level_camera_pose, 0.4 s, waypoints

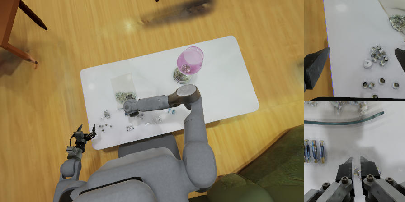R -126 1193 106, 0 100 0, 93 0 37, 12. L -443 1050 -3, 2 59 81, 100 -2 0, 88. Camera 1232, 0 99 15, 100 0 0
R469798277500600500593500537012 L389762249502559581600498500088

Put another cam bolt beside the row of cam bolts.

R505795296500600500573500568012
